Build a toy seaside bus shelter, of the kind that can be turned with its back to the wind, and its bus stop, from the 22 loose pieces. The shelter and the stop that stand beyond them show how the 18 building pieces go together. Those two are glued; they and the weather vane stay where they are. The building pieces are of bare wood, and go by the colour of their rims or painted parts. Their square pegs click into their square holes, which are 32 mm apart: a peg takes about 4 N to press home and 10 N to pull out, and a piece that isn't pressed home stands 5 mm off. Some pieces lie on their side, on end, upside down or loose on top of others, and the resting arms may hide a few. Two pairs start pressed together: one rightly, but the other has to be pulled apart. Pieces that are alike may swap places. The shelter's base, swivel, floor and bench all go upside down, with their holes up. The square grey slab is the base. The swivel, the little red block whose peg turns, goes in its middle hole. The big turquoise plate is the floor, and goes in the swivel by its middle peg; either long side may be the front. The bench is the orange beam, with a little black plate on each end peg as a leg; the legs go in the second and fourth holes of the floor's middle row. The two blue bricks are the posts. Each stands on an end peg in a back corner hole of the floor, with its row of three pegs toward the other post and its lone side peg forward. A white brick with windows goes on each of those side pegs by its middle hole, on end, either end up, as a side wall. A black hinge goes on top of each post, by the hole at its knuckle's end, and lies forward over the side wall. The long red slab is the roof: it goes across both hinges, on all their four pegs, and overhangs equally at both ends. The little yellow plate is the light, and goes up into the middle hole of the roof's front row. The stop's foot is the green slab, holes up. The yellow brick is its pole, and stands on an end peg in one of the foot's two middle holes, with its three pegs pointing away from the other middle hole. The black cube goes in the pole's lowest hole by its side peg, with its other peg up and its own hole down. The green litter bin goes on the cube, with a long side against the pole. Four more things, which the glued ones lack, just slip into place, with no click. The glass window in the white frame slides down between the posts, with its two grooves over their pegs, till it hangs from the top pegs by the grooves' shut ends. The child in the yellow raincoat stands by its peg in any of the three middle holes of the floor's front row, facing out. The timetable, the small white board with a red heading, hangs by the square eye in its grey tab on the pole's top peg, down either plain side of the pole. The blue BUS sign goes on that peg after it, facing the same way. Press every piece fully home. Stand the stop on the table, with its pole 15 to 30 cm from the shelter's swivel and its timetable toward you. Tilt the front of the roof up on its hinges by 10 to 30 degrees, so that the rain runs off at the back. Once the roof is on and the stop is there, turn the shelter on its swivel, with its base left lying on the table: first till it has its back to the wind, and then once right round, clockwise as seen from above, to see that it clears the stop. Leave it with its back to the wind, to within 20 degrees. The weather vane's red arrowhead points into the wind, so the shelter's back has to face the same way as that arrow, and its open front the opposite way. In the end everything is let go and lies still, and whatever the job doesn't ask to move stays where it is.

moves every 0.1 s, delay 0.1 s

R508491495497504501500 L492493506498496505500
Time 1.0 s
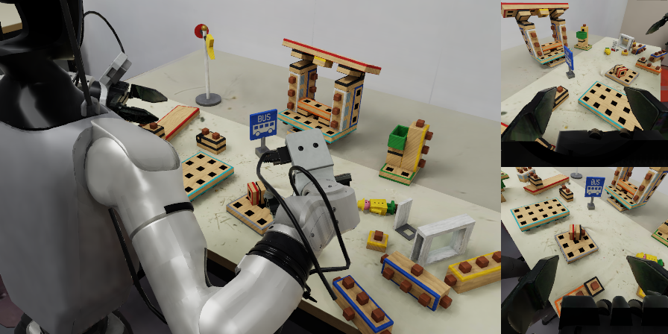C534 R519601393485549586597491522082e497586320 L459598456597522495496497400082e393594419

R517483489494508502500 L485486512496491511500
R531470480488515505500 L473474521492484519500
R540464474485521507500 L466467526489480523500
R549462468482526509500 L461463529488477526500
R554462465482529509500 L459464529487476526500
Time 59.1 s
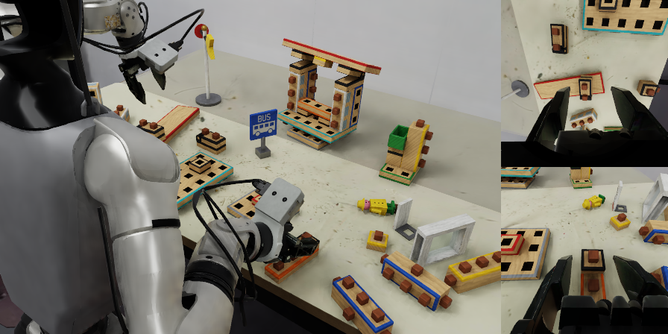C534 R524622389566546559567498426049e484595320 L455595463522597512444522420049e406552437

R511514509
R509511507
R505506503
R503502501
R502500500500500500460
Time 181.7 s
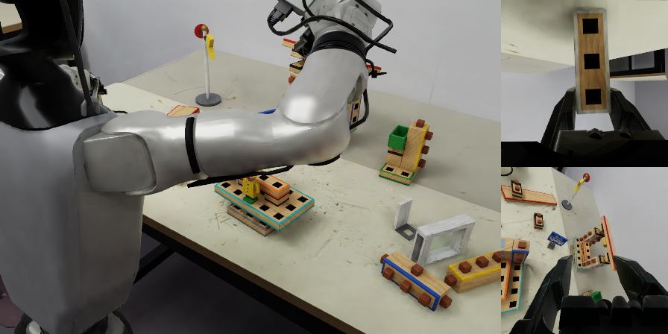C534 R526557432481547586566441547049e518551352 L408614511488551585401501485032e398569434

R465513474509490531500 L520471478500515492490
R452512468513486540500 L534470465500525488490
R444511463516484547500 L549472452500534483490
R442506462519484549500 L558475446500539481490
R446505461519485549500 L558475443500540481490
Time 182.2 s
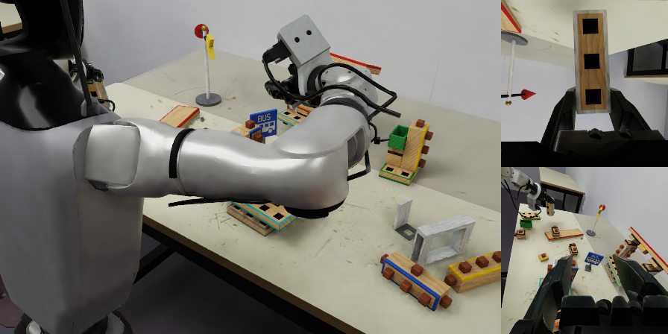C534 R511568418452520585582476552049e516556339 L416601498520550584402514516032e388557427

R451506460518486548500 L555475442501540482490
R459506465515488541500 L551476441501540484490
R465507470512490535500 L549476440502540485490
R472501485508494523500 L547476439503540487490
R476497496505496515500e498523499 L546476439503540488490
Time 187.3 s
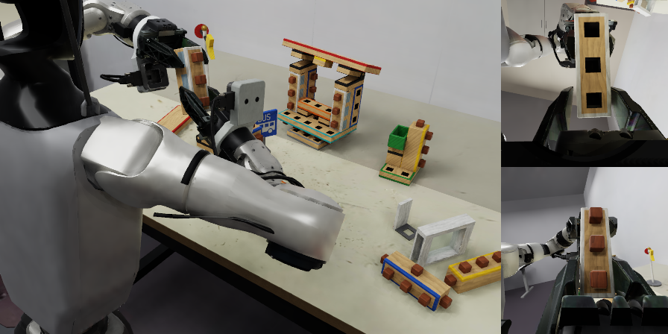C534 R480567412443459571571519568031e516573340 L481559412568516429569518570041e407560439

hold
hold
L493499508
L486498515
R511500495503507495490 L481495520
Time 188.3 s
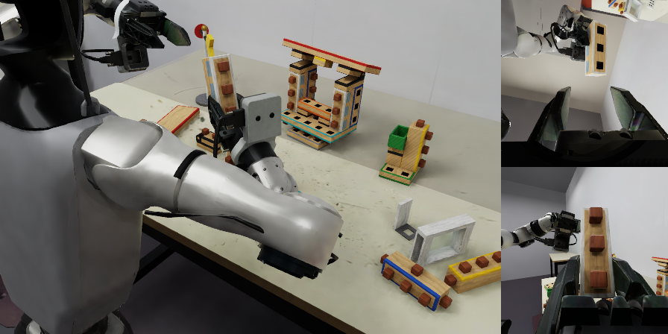C534 R492569407458459581588503547031e514570334 L474555420571520432565520573047e402556436

R544502478521545499490 L500489505498493507500
R543504479520546502490e467551484 L500496503498496504500
R542506481518546508490e459556490
R543508482515546512490
R541510483512543516490 L500498499
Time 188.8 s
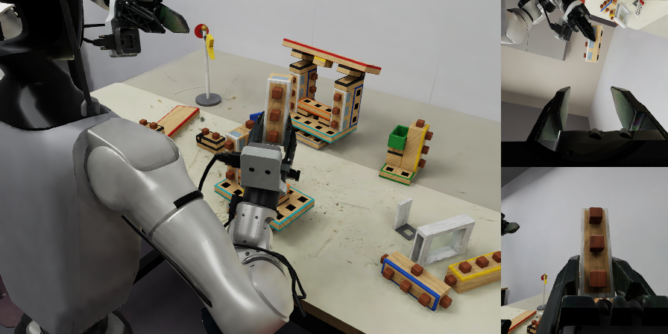C534 R514573398527435571595508471031e500591329 L474550422575527439555527579049e403552436

R540515482511542521490 L500498499
R538519482509540526490
R536520483509538529490
R535521483508536532490e473520537
R534524483507534535490e479515542
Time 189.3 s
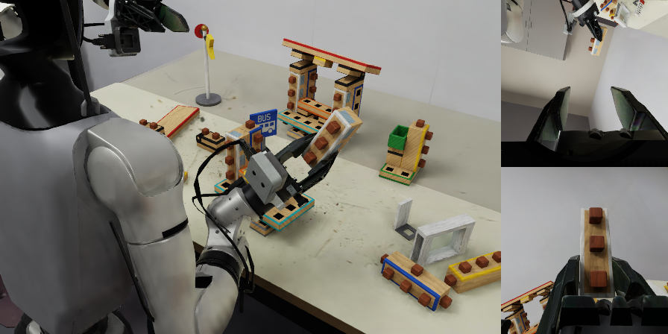C534 R530579390579446528555544429031e485606337 L474550422575526439555527579049e403552436

R533526483504532538490
R532528484503530540490
R531531484501527543490
R530534484499525545490
R529537484496522547490e518482552
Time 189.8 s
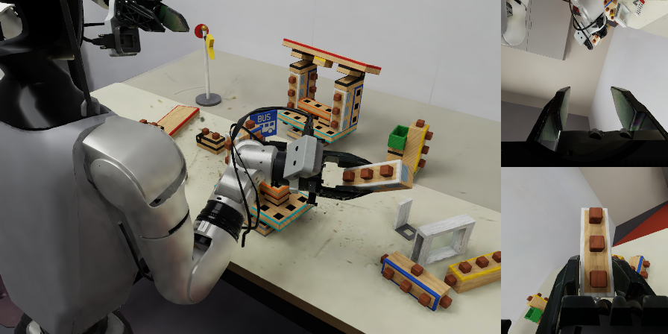C534 R547591382596506473475562426031e484608359 L474550422575526439555527579049e403552436

R528539484494520549490e523474551
R525542484492516550490
R526539483490513548490
R520537489490508541490
R514536493491504535490e533459512
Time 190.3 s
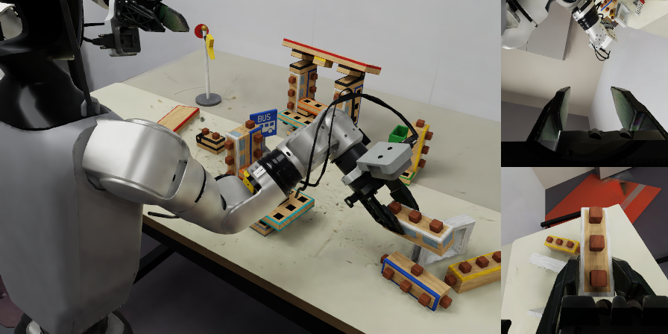C534 R561607374559561447424520439031e497596377 L474550422575526439555527579049e403552436

R506531499493501520490e516475508
R503524501495499508490
R503510501497498499490
R505497502498498497490
R504495502498498498490
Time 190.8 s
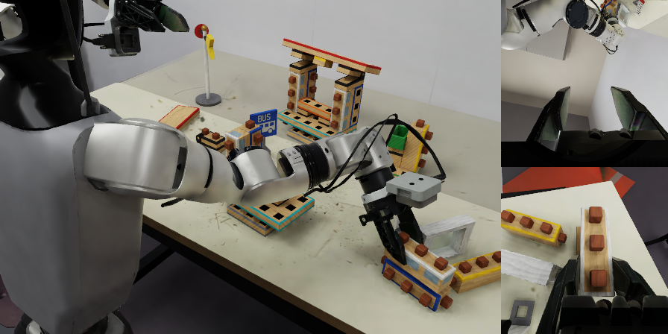C534 R562619373539571441419496442031e504588379 L474550422575526439555527579049e403552436

R503495502498498498490
R503495502498498498490
R503495502498497498490
R503496502498498498490
R502496502
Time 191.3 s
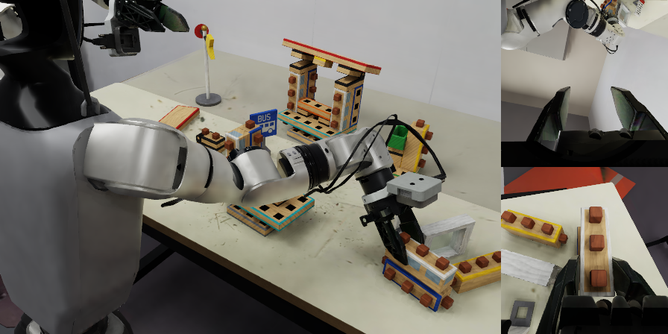C534 R563619373540570441420496441031e504588379 L474550422575526439555527579049e403552436

R502496502
R502496502
R501497501
R502496500
R501497500
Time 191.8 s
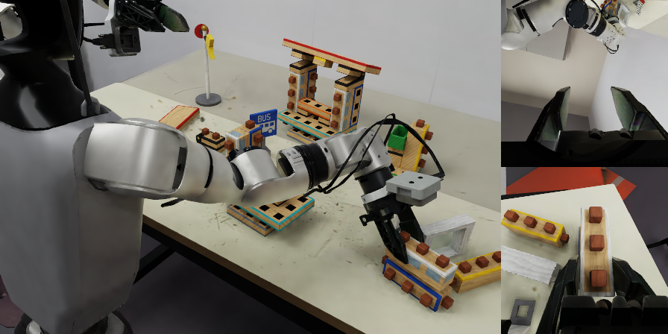C534 R563619373541569441420496440031e504588379 L474550422575526439555527579049e403552436

hold
hold
hold
hold
R500501500500496500490
R501502499501493500490
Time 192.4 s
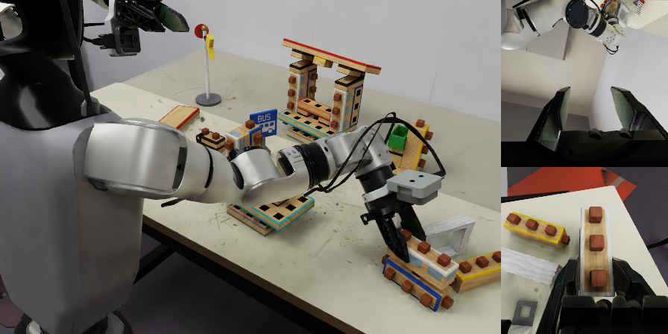C534 R563618373542569441420497440031e504588379 L474550422575526439555527579049e403552436

R500503498501495500490
R499504499
R499505500
R499506500e497499505
R499507500e496498506
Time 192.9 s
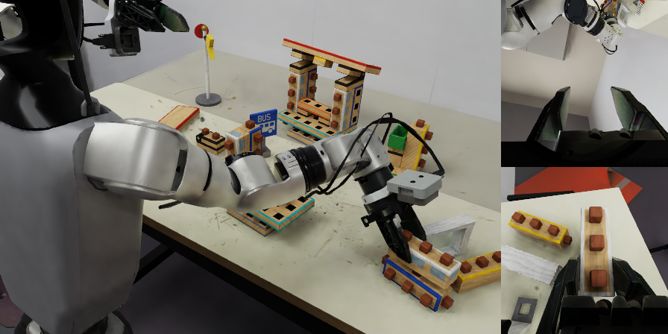C534 R564618373546569444423498436031e503590379 L474550422575526439555527579049e403552436

R498506498
R499505497
R499505500
R499505500
R498506500
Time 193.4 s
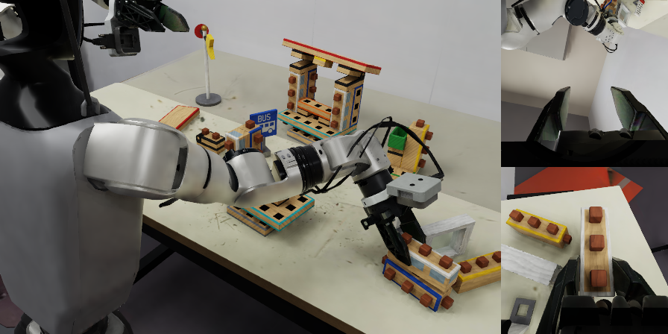C534 R564619373545569443423498436031e502589380 L474550422575526439555527579049e403552436

R498505500
R498505500e498499503
R498505500
R498505499
R498505500
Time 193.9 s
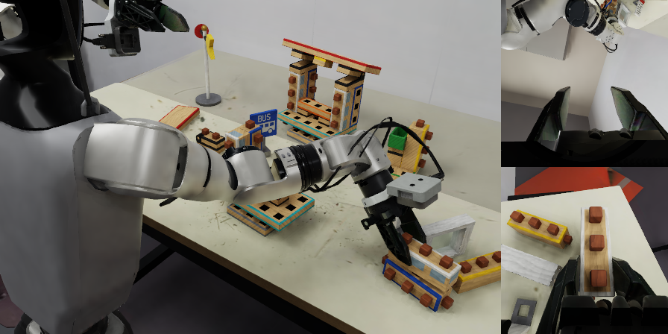C534 R564619373546569444423499436031e502589381 L474550422575526439555527579049e403552436

R498505500
R498505500
R498505500
R498504500
R498504500
R498504500
R498504500
R498503500
R498504500
R498504500
R498503500
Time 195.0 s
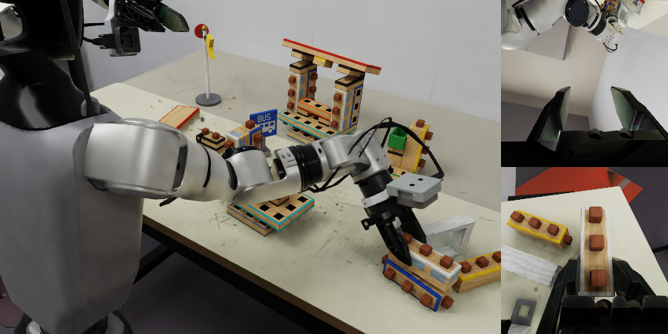C534 R564619373546568443423499436031e502589381 L474550422575526439555527579049e403552436

R498503500
R498503500
R499502500
R499500500
R498500500
R497500500
R497500501
R497501500
R497501500
R497501500e496498506
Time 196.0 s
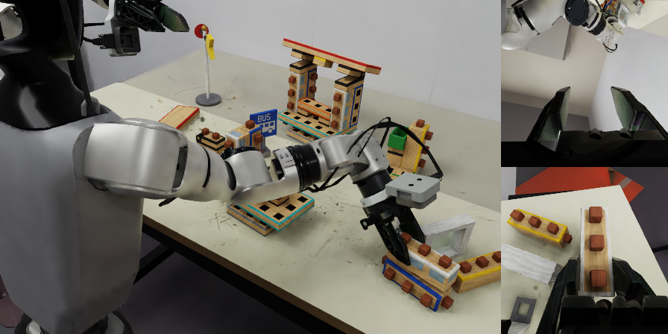C534 R564619373546569444423499436031e501589381 L474550422575526439555527579049e403552436

R498502500e496497506
R499502500
R500503499
R500504499
R500504499
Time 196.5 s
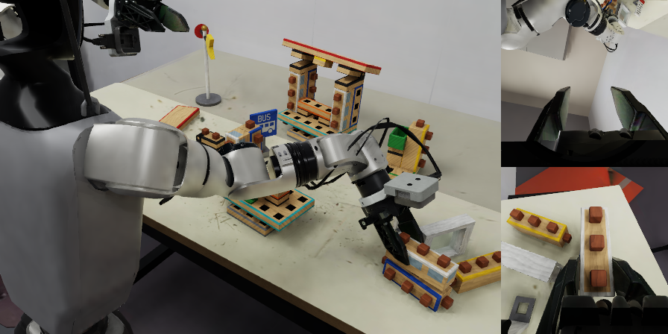C534 R563619373546569444423499436031e500589383 L474550422575526439555527579049e403552436

R500503499
R499503499
R499503500
R499503500
R499503500
R499503500
R499503500
R499503499
R499503500
R499503500
R499503500
R499503500
R499498500
R500492500500500500490
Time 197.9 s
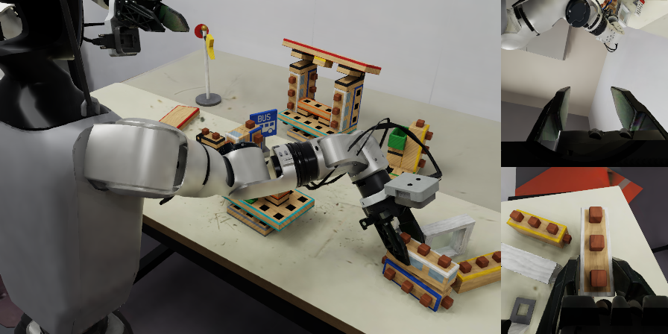C534 R563619373546568443423499436031e501588383 L474550422575526439555527579049e403552436

R500493500
R500494500
R501494500
R502494500
R502494500
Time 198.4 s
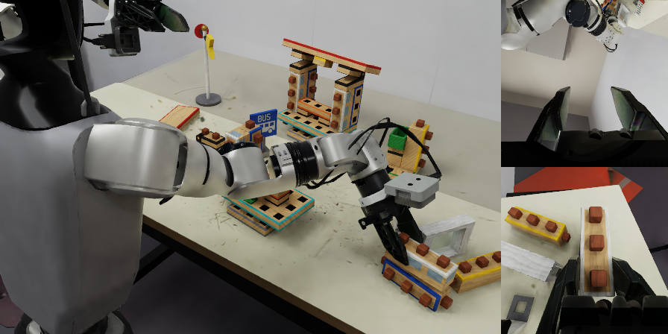C534 R563619373545569444424497435031e500588383 L474550422575526439555527579049e403552436

R502494500
R503495500
R503495501
R503495501
R502496500
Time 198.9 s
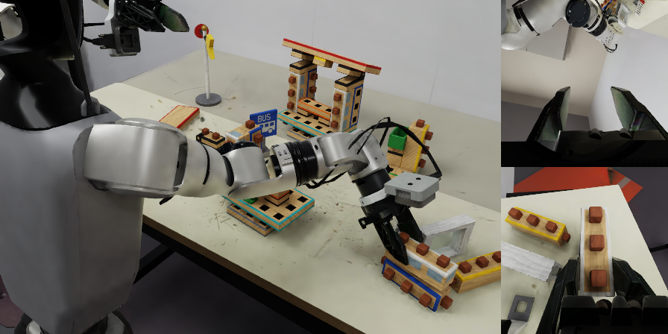C534 R563619373545569444424498436031e500588383 L474550422575526439555527579049e403552436

R501498500
R501498500
hold
hold
hold
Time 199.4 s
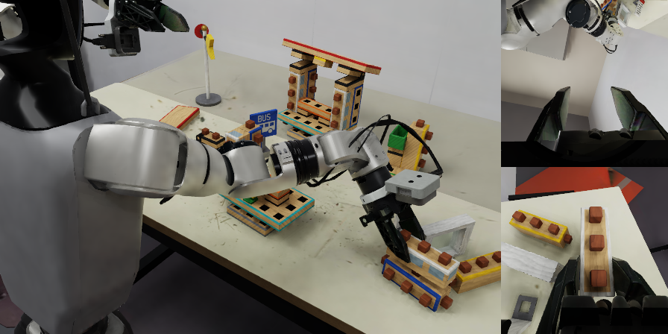C534 R563618373546569444423499436031e501588383 L474550422575526439555527579049e403552436

hold
R501501498
R503501496500500502490
R502502497
R500504499
R498505502
R499506501
R499506501
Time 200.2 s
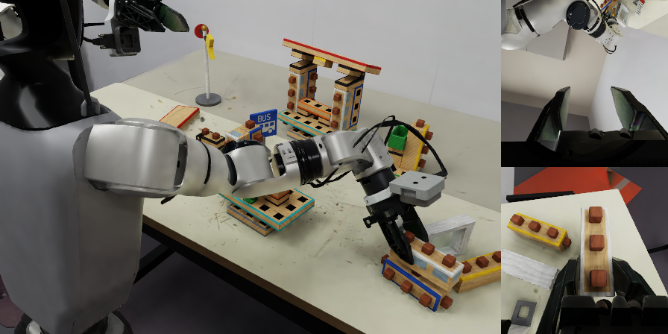C534 R564618372545569443423498436031e502587383 L474550422575526439555527579049e403552436

R499506501
R499505500
R499505499
R499505499e497499504
R499506499e497499504
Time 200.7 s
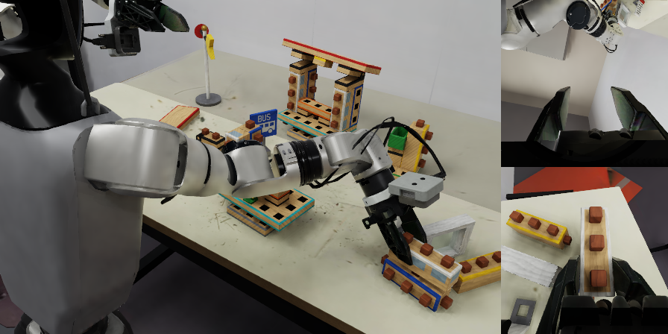C534 R564619372545569444423497436031e502587383 L474550422575526439555527579049e403552436

R498505498
R498506500
R498506501
R498505501
R497505501
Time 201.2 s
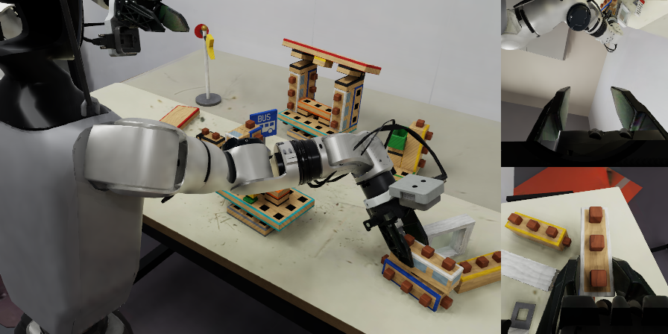C534 R564619372545569443423499437031e501587383 L474550422575526439555527579049e403552436

R497505501
R497505501
R498505501
R498505501
R498505501
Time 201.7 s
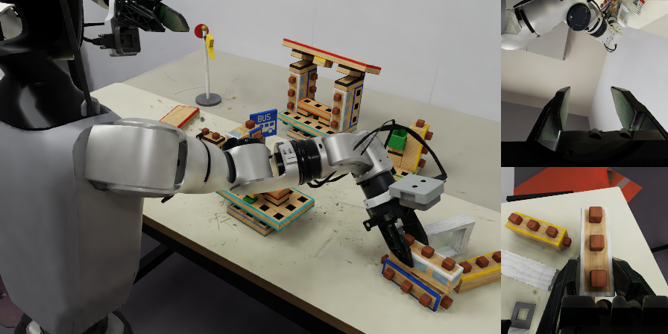C534 R564619372545569443423498437031e501587383 L474550422575526439555527579049e403552436

R498504500
R498504500
R498504500
R498504500
R498504500
R498504500
R498504500
R498504500
R498504500
R498504500
R498502500
R498501500
R498501501
R498501502
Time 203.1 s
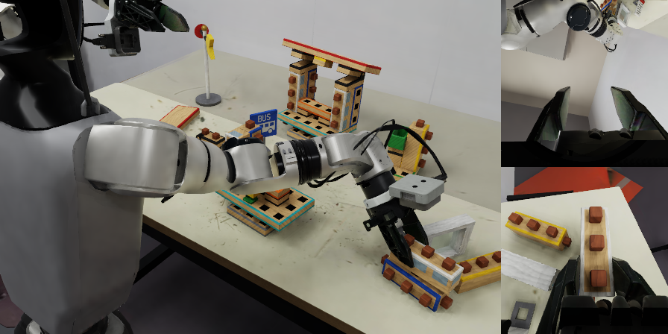C534 R564619372545569444423498436031e501587383 L474550422575526439555527579049e403552436

R497501502
R497501503
R497501503
R497501503
R497501504
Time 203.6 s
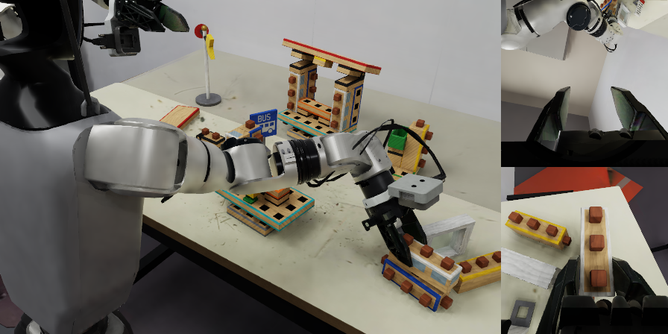C534 R564619372545569444423499436031e501587384 L474550422575526439555527579049e403552436

R497501504
R498502503
R498503502
R499504502
R500504501
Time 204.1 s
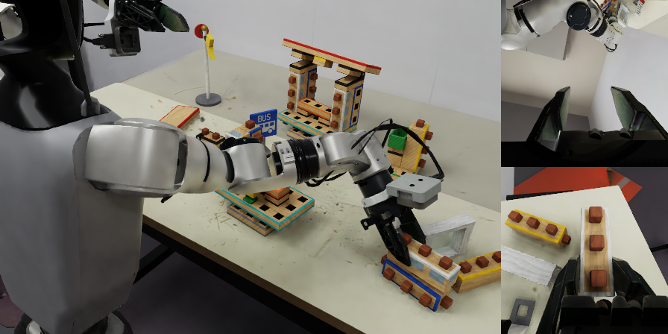C534 R564619372545569443423498437031e501587384 L474550422575526439555527579049e403552436

R499504501
R499504501
R499504500
R499504500
R499504501
R499504500
R499504500
R499504500
R499504500
R499504500
R499504500
R499504501
R499504501
R499498501
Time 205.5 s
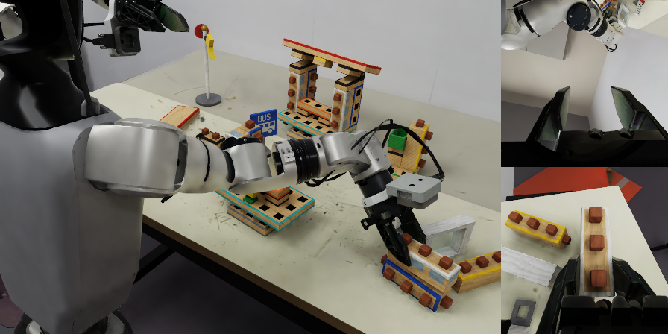C534 R564619372545569443422499437031e501587384 L474550422575526439555527579049e403552436

R500492501500500500490
R500493501
R500494501
R502494500
R502494500
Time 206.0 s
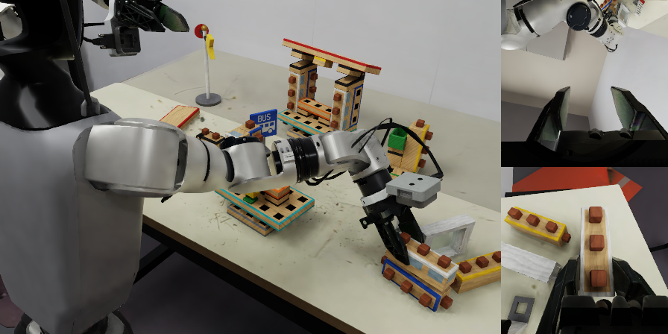C534 R563619373544570444423497436031e501587384 L474550422575526439555527579049e403552436

R502494500
R502494500
R502494500
R502495500
R502497500
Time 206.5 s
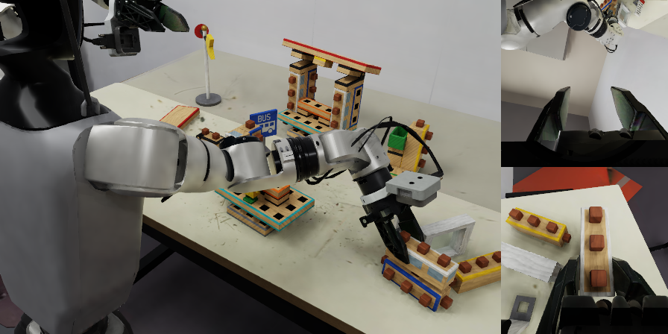C534 R563619373545570444423498436031e501587384 L474550422575526439555527579049e403552436

R501498500
hold
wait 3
R500501500
R499502501500500501490
R499503501
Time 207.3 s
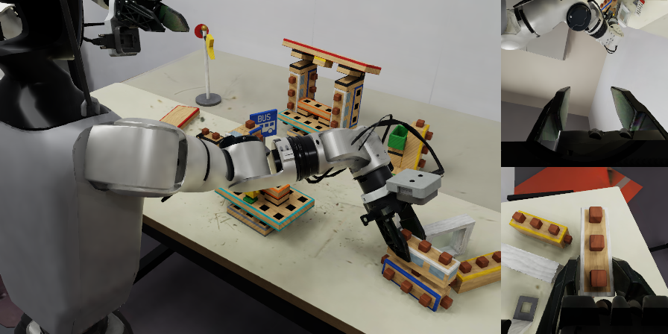C534 R563618373545569444423498436031e501586384 L474550422575526439555527579049e403552436

R498503501
R499503500
R499504500
R499505500
R499505500
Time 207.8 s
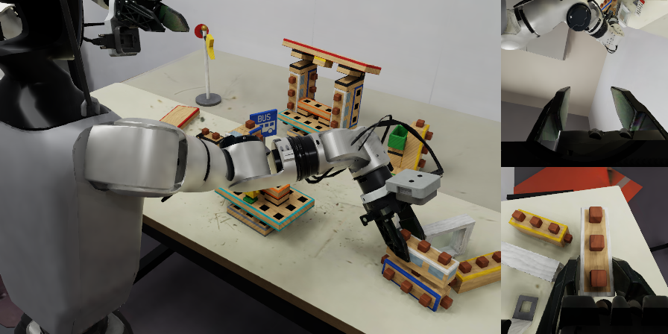C534 R563618373545569444423498436031e501586384 L474550422575526439555527579049e403552436

R499505499
R499506499
R499506498
R499506498
R499506498
